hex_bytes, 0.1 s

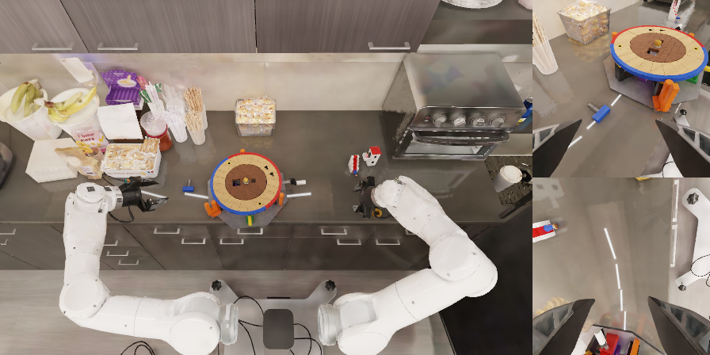R 328 1108 570, -29 88 39, -15 36 -92, 52. L -394 1060 581, 62 61 49, 61 0 -79, 77. Camera 1234, 0 86 51, 100 1 0

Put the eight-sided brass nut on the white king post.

8B080A7EB7EC7F78D357380080080080080080000E
